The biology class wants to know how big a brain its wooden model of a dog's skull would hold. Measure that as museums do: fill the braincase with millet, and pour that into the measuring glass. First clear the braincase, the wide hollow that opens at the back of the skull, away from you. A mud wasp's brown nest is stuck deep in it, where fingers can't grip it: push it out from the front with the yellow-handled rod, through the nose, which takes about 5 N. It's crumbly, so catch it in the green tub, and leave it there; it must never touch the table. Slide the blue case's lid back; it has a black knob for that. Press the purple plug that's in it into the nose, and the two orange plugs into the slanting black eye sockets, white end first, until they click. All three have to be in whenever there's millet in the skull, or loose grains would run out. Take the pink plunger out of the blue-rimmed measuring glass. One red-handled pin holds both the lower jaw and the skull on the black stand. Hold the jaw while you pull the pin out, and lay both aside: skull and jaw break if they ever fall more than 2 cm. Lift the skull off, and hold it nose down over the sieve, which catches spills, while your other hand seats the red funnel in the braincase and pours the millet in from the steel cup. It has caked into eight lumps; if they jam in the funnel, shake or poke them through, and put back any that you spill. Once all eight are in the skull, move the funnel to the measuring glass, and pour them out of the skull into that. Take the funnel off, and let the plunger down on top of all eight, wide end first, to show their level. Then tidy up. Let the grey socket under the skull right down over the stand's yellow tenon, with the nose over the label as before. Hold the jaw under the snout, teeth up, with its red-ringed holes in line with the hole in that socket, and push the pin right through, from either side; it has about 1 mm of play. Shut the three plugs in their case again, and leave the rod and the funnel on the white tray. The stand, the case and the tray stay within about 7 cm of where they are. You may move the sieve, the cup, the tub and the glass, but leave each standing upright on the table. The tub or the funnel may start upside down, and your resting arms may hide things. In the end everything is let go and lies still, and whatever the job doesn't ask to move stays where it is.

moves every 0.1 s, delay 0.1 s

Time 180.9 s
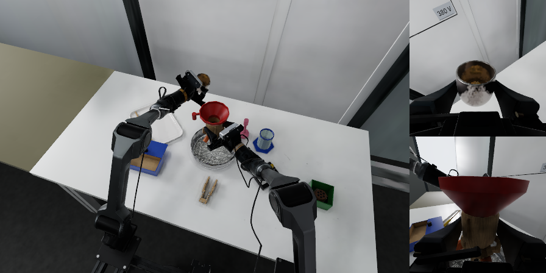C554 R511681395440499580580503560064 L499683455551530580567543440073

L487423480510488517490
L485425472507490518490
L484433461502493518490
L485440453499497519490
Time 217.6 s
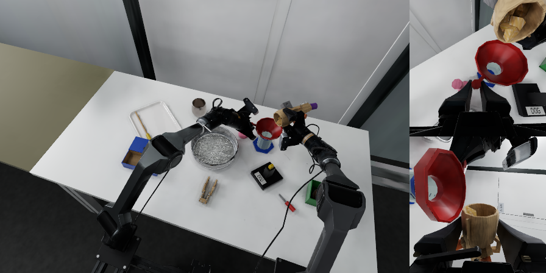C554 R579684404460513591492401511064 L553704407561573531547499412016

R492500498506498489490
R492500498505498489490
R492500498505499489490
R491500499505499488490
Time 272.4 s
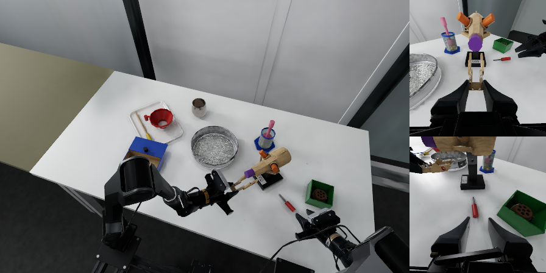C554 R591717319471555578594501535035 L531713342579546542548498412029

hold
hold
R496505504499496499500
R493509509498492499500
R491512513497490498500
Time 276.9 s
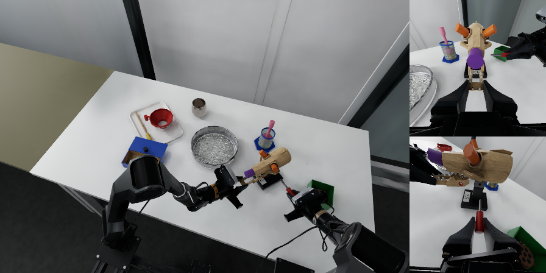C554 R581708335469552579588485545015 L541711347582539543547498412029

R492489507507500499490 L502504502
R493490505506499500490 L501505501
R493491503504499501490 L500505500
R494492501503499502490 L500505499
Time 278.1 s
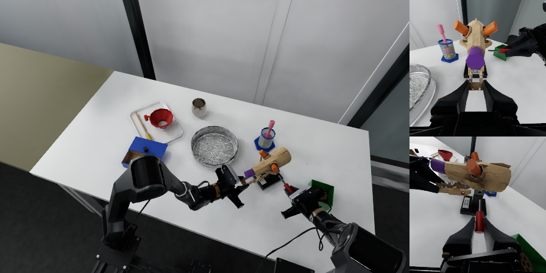C554 R579705337469547583588481544015 L541712347581541542547498412029

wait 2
R499500502 L501500501
R497500505499499501490 L503501501
R497500507 L504501502
R498500508499498501490 L505500503
R499500509 L504499503
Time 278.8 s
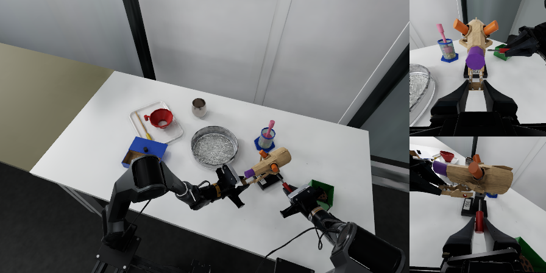C554 R578704339467546582587481545015 L542712348581541542547498412029

R499502509498498501490 L503499503
R499504506497498500490 L502499502
R500506503497499500490 L502499502
R501507500497499500490 L503499500
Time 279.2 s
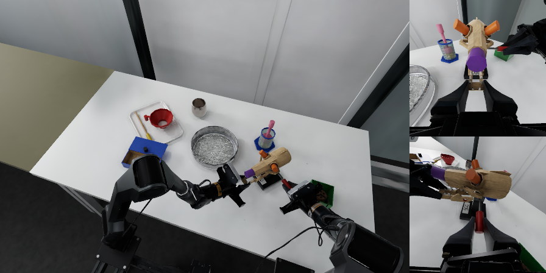C554 R577703341466545582587481546015 L543712348581541542547498412029

R501507500 L505499499
R501507500 L505499499
R501506500 L504499499
R502505500 L503499500
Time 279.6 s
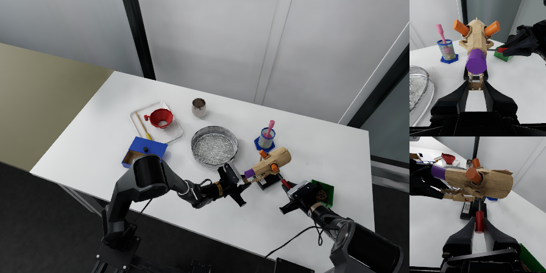C554 R577704341465546582586482547015 L544712349581541542547498412029

R502503500 L502499502
L507498504500499499490
L512497506
L514496507
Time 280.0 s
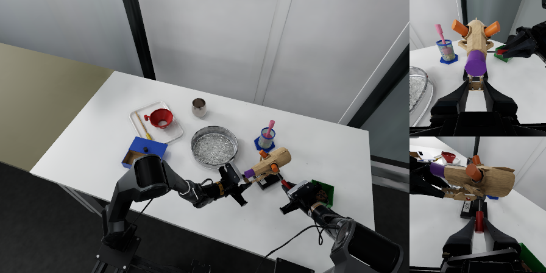C554 R577705341465547581586483548015 L545712349581541542547498412029

L513495506
L509496504
L508496503
L507496504
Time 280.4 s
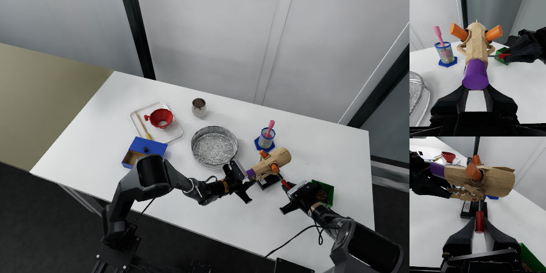C554 R577705341465547581586483548015 L549711351581540542547497412029

L507496503
L507495503
L507495503
L506496503
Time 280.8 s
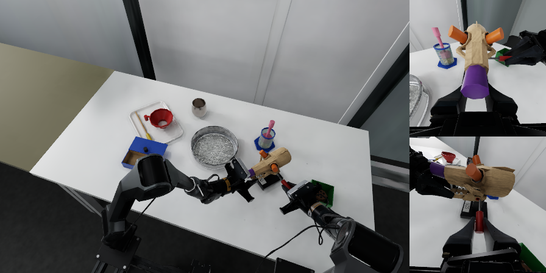C554 R577705341465547581586483548015 L551711352581541542547498412029

L504496502
L502497501
L502498500
L502498500
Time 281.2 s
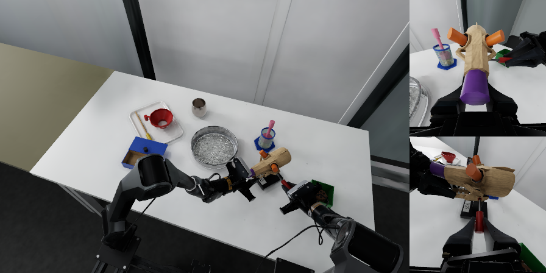C554 R577705341465547581586483548015 L552710353581541542547498412029

L502498500
hold
hold
hold
hold
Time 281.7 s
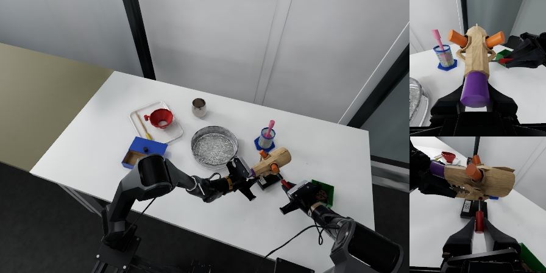C554 R577705341465547581586483548015 L552710353581540543547498412029

hold
R499500502 L500500498
R498501504 L500499497
R497501506 L500499498
R497500507
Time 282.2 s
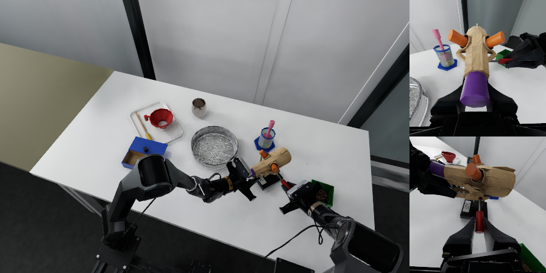C554 R577705342464548580586482548015 L552710353581540543548498412029

R498499508
R498499508
R497499510
R496499512 L500499498
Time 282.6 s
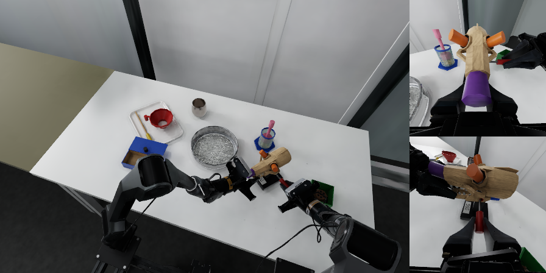C554 R576705343464548580585482549015 L552710353580540543548498413029

R495499514 L501499497
R494498514 L502499496
R494498515 L503499494
R494497516 L504498492
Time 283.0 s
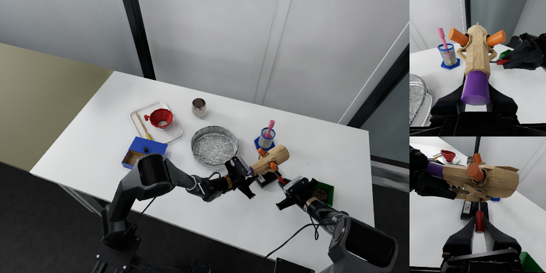C554 R575706345465549580586482549015 L551710355579541545551497414029

R493497516 L505498491501503500490
R493496516 L505498489502504500490
R494496515502501502490 L506497488502504500490
R494496515502501502490 L507497487502505500490
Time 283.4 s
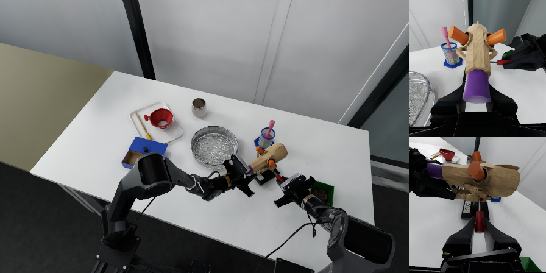C554 R573706348465550580586482549015 L550711357578542547553496415029

R494495516502501502490 L508496486502505500490
R494494516503501502490 L509496485503506500490
R495494514503501502490 L510495483503506500490
R496494512503501501490 L511495482503507500490
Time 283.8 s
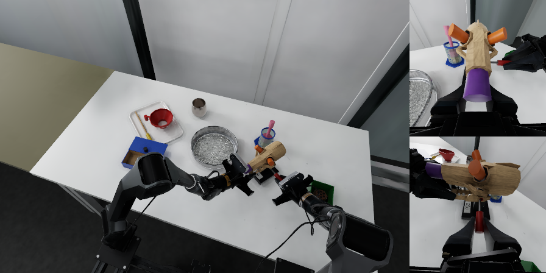C554 R572707349465550579586483548015 L549711358577542548554496416029

R497493512503500501490 L511495481503507500490
R497493511503500501490 L511495481503507500490
R497493511503500501490 L511495481503508500490
R497493511503500501490 L511494481503508500490
R497493511503500501490 L511495481503507500490
R497493511503500501490 L511495481503507500490
R497493511503500501490 L511494481504508500490
R497493511503500501490 L511494481504508500490
R497493511503500501490 L511495481503508500490
R497493511503500501490 L511495481503508500490
R497493511503500501490 L511494481503507500490
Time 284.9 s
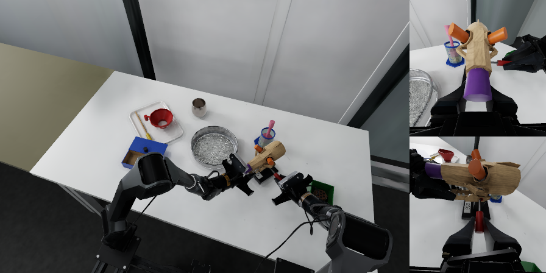C554 R572707349465550580586483548015 L549711358577542548555495417029

R497493511503500501490 L511494481504508500490
R497493511503500501490 L511494481504508500490
R500500500500500500490 L500500500500500500490
hold
L501499498
L501499498
L501499499
L500500500
R502499498
R504500495
R504500493
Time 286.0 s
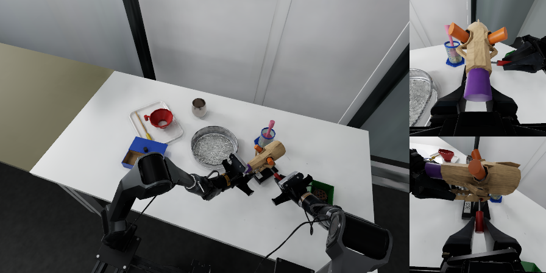C554 R572707349465550579586483548015 L549711358577542548555495417029

R505500492
R503499492
R502499490
R502499489
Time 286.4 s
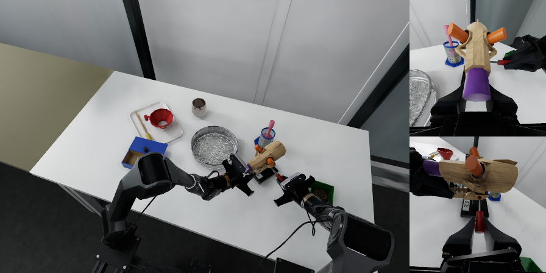C554 R574707348466550579586483548015 L549711358577542547554495416029

R501498490
R500497493
R499497495
R499496496
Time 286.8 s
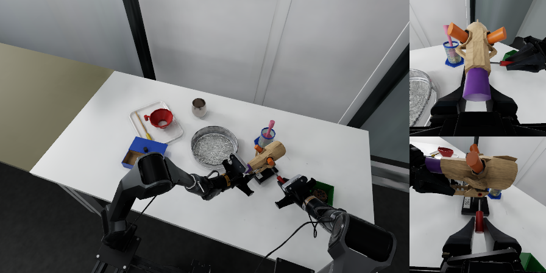C554 R575708347466551579586484548015 L549711358577542547554495416029

R499496496
R498496496
R498497497
R499497498
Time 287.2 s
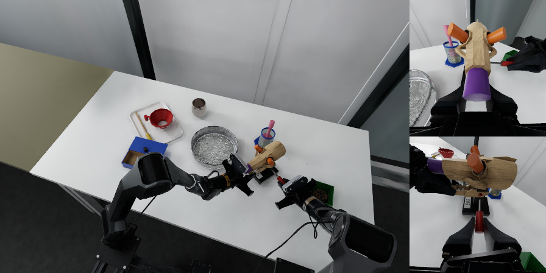C554 R575707346465550579586485548015 L549711358577542547554495416029

R500498499
hold
hold
hold
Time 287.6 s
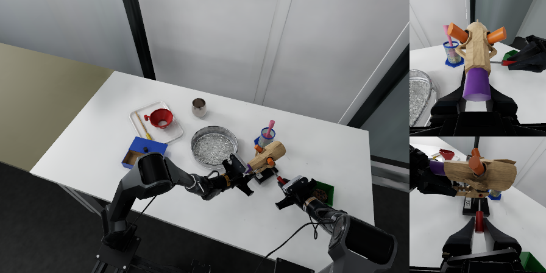C554 R575707346465549580586484548015 L549711358577542547554495416029

hold
R504500494 L501498500501499501490
R508501488 L501496500502499501490
R506501490 L501496500
R501499499500498500490 L502495500502498500490
R498497508501497500490 L503493500502497500490
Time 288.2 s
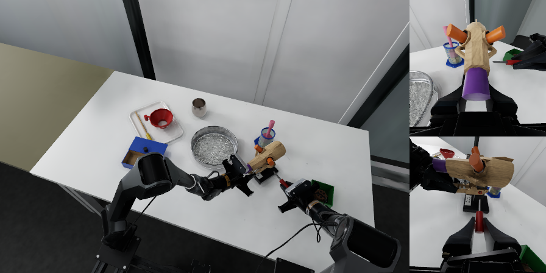C554 R576707343465550579586484548015 L549711358577542548554499416029

R499496508 L503493500502497500490
R499496510502497500490 L503493501
R498498510501497501490 L503494501
R497498511501497501490 L504494501
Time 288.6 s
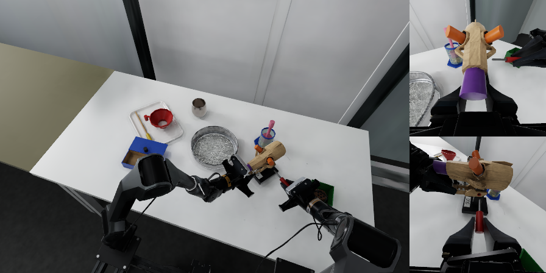C554 R577705344464548580585482550015 L548711358575542550555502416029

R496500511500497501490 L504494501
R496500511500497501490 L504494501
R496500511500497501490 L503494501
R497501509 L502496501
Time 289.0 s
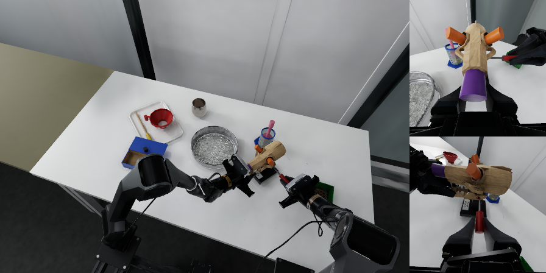C554 R576704347462547579583480552015 L549710358575542551556501417029

R497502506 L501498500
R498503504
R498503503
R498503503
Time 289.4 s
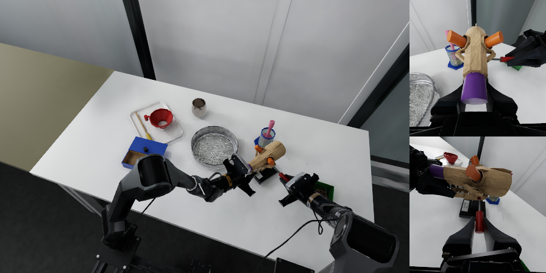C554 R576704348461547579583480553015 L549709358575541551556501417029

R498503503
R498502503
R499501502
hold
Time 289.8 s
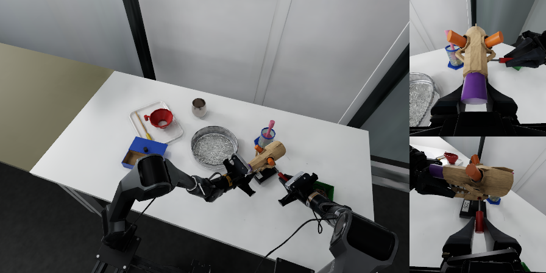C554 R576705349460547579583481553015 L549709358575541551556500417029

hold
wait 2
R499501502501498500490
R498501503501497500490
R496501505
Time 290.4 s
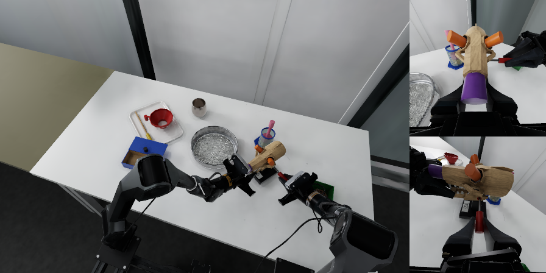C554 R576705349459547578582482554015 L549709358575541551556500417029

R496500505
R495500505
R496500506
R495499508
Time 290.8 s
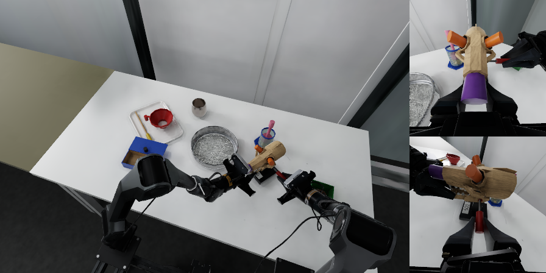C554 R574705351457546578581481556015 L549709358575541551556500417029

R494499509
R493499510
R493499510
R492499510
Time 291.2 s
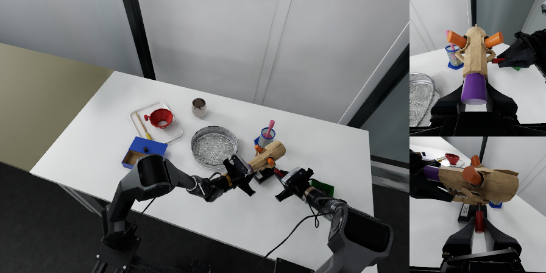C554 R573705354458547578581481556015 L549709358575541551556500417029

R492499510
R494499507
R494498507
R494499508
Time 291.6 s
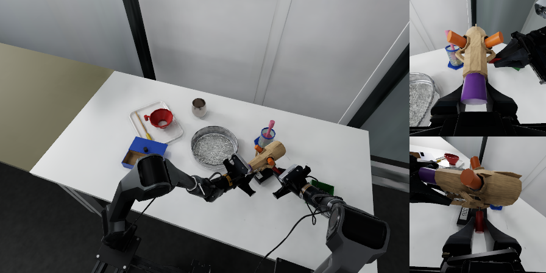C554 R571705356458547578581481555015 L549709358575541551556500417029

R494499508
R493498509
R493498509
R494498508
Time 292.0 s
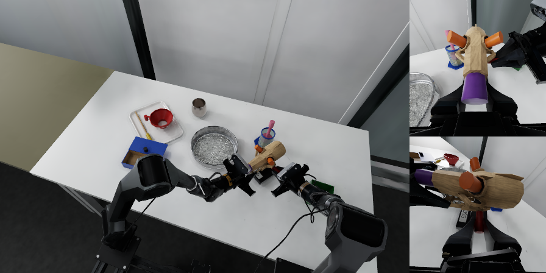C554 R570705358458547577581481556015 L549709358575541551556500417029

R496499505
R497499503
R498499502
R498499502
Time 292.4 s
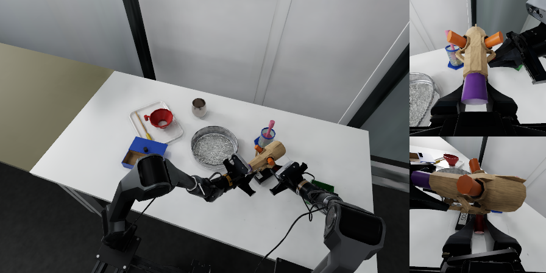C554 R569705359458547577581482556015 L549709358575541551556500417029

R498499502
R498499501
R499499501
hold
